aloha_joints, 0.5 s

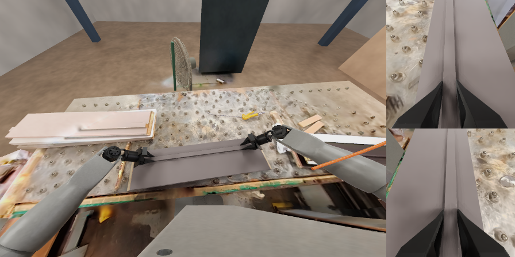R joints -27 -68 55 99 -23 2 60, 442 -262 68, -9 69 -71, 99 14 0, 27. L joints -27 59 1 -109 13 5 62, 362 314 65, 10 -71 -70, -99 -14 0, 27. Torso joints -170. Base. Camera 161 61 724, 54 0 -84, 0 -100 0
[-0.465, 1.028, 0.016, -1.906, 0.223, 0.092, 1.081, 0.30, -0.466, -1.192, 0.965, 1.719, -0.397, 0.032, 1.050, 0.30, -0.170, 0.000, 0.000, 0.000]

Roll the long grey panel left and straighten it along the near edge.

[-0.448, 1.036, 0.011, -1.880, 0.229, 0.062, 1.106, 0.00, -0.454, -1.201, 0.967, 1.742, -0.405, 0.019, 1.025, 0.18, -0.170, 0.000, 0.000, 0.000]
